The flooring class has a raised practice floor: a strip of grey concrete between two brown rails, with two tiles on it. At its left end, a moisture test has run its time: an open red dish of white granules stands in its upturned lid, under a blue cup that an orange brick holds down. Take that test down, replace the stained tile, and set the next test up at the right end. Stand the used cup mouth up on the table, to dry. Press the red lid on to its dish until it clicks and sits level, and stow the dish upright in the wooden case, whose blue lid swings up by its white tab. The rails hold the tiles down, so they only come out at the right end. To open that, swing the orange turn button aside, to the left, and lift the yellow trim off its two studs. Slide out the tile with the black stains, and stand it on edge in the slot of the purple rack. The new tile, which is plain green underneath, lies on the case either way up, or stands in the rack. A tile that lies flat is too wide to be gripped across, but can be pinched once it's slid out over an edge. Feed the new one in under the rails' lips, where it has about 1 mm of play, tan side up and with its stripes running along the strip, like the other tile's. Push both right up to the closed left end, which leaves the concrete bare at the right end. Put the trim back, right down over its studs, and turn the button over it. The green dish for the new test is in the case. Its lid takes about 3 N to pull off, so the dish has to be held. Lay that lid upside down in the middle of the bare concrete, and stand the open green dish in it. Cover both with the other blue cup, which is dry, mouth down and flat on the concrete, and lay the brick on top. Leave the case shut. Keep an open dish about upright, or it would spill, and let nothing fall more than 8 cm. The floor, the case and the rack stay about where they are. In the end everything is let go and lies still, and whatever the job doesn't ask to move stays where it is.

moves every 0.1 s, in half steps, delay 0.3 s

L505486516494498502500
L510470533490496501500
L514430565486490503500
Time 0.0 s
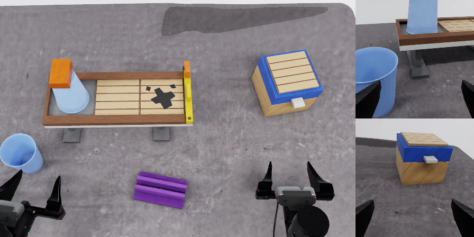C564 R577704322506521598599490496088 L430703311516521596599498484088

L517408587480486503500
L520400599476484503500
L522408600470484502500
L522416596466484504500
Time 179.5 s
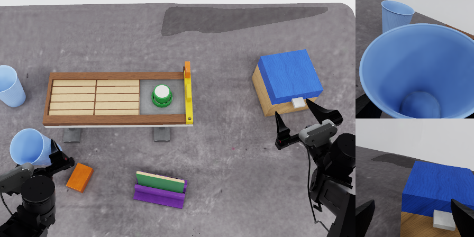C564 R578697357460515590590490542087 L428703328478530593589466532073

R378422461534446496500 L620434509507548416490
R378422461534448500500 L619434521497550418490
R380420461534448504500 L619434527491552419490
R394430466530456506500 L616432537483552421490
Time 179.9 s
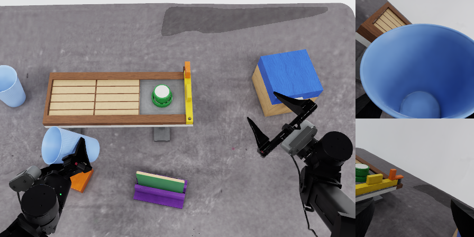C564 R554684350430500572569474567087 L450694328518521596566425504073

R408438468526462508500 L613432545479554425490
R435456476518472507500 L609432549470556428490
R455470483510480507500 L607434549464558432490
R478486493504490504500 L605436548458558437490
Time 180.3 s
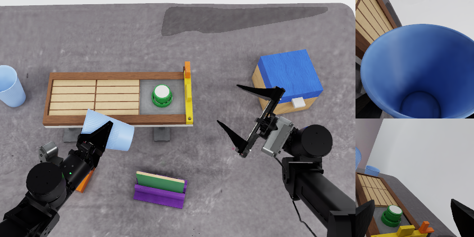C564 R532669343411486544546458578087 L472684335554511583523403498073

R492496498 L601440546453560443490
L588448539455554453490
L576454533456550463490
R500504502 L555466521467536476490
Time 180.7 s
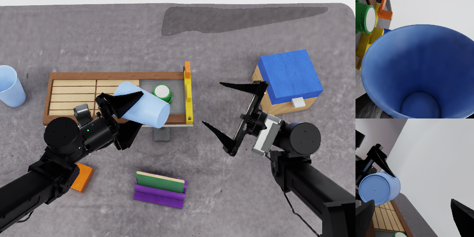C564 R525664340408480533538452579087 L492674346582500557485403521073

R500504502 L537478512475526484490
L520490505487514491490
L508496500494506496490
L504498500
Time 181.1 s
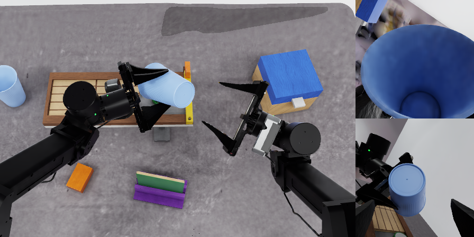C564 R525664341408479532538453579087 L505667352593492535475416548073

L502496500
L502496500
hold
hold
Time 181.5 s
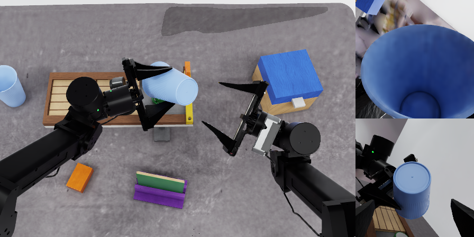C564 R525664341408480532538453580087 L506666353594491532475419553074

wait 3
R477496509
R455492519498498500500
R434488530
R426488536
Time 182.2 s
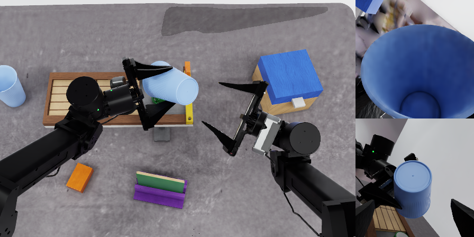C564 R524664341407480532538454580087 L507666353595491531475419553074

R436490530
R453492523
R477496515
R492498508
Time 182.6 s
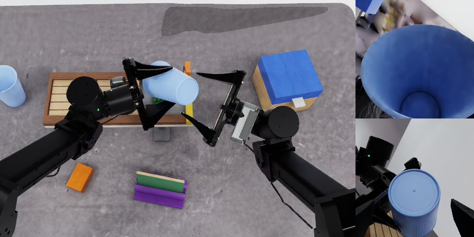C564 R511662345407480530536455582087 L507666353595491531475419553074

R500500504
hold
hold
hold
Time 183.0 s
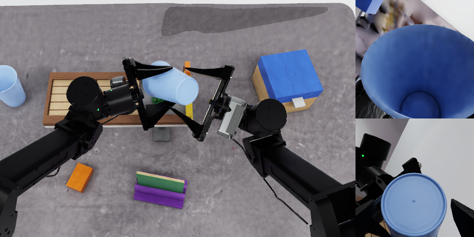C564 R507662347407481531537455581087 L507666353595491531475419553074

R500498502502502500463
R500498502502500500463
R500498500502500500476
R502498500500500500485
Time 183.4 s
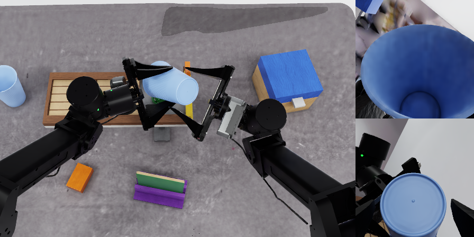C564 R507661347407481532537455581080 L507666353595491531475419553074

R502498500500500500485
R502498500500500500485
L500500498500502500515
L500500498500502500515
L500500500500500500512
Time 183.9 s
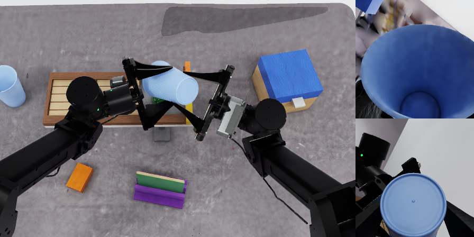C564 R507661347407481532537454581065 L507666353595491531475419553074

L500502502
hold
hold
hold
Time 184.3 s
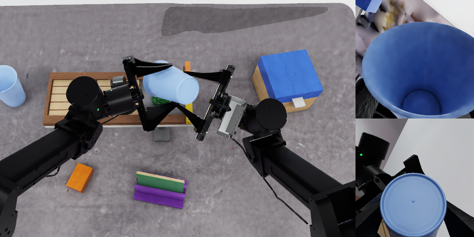C564 R507661348407481532537454581065 L507666352595491530475419553087

hold
R510506499496502496490 L478504495
R522510497492506494490 L457506487
R509518513479516483490 L426516471509494509500
R492526530464526474490 L408526458521490517500
R477532547450538467490 L411544449542482535500
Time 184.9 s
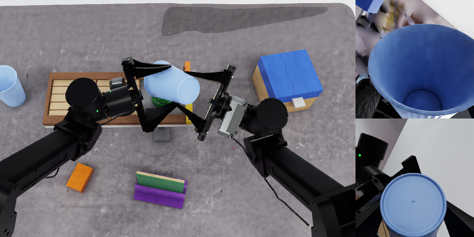C564 R508661347407482533538455581065 L505667352595491531475419553087

R473538554442546464490 L421558445555474549500
R473542556436552466490 L431568446562472562500
R473542554432556470490 L431572450564472568500
R477544553431558476490 L431576450562476574500
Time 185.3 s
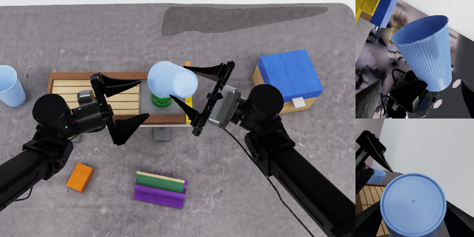C564 R506663353413505549546468583065 L488672344592498539482409538087

R479542549433558480490 L429576448557478580500
R486552535449546487490 L429576446553482583500
R493564522462536492490 L427578444549486587500
R497564512480520495490 L425580441541492591500
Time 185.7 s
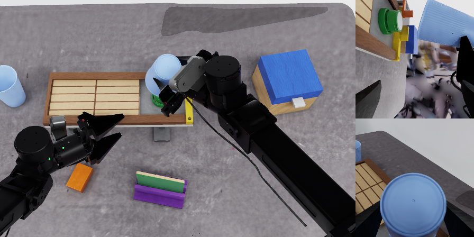C564 R499667363437542565568490572065 L475684333581516556519402501087

R498552506494508498490 L424582439534496594500
R498544504 L422586437528502596500
R496542506 L418588435522506598500
R494534506 L426580439513510587500
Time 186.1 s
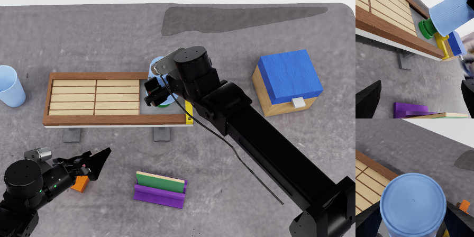C564 R498678367453560565581499559065 L462697322561535571566428479087

R496530508 L431570444505512578500
R496518506 L451552457502510558500
R496506506 L464540468499508542500
R496502504 L481520485499506522500
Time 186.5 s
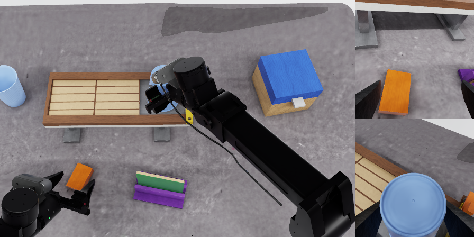C564 R498686366453561565581499559065 L448712311538554575592477469087

R496502504 L492508494499504510500
R498502504
R498502504
hold
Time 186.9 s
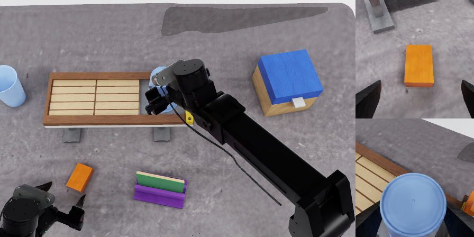C564 R498687367453560565581500559065 L442718306528562573594499465087

hold
hold
R500502500500500500523
R500502500500500500523
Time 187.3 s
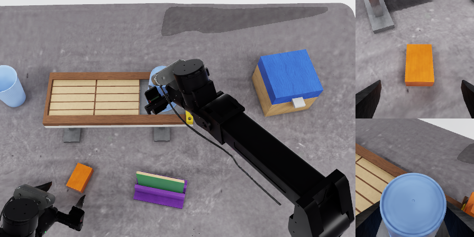C564 R497687367453559565581500559065 L442718306528562573594499465087

R500502500498500500517
hold
hold
hold
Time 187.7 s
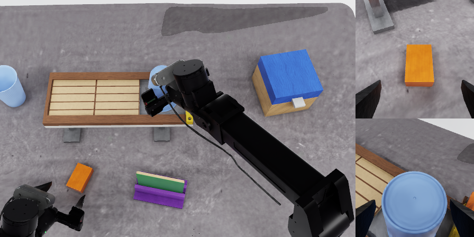C564 R497688367453559566581499559085 L442718306528562573594500465087

hold
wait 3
L505518516500500500481
L510536533500500500481
L517544553504500498488
